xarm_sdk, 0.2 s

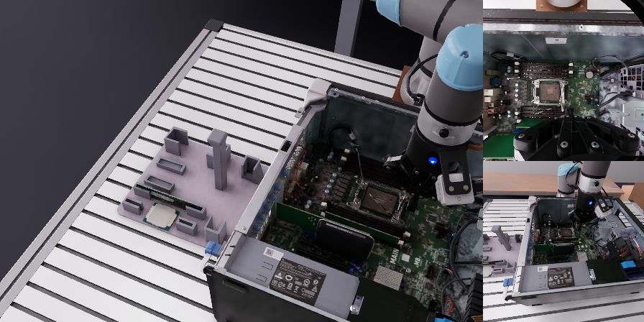R 356 19 99, 0 0 -100, 0 100 0, 0. Camera 950 -21 828, -58 -27 -77, -41 91 0
arm.set_servo_cartesian([355.9, 18.6, 98.7, 179.9, -0.2, -179.8])
arm.set_gripper_position(0)

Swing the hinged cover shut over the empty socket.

arm.set_servo_cartesian([356.6, -4.9, 96.8, 179.8, -0.1, -180.0])
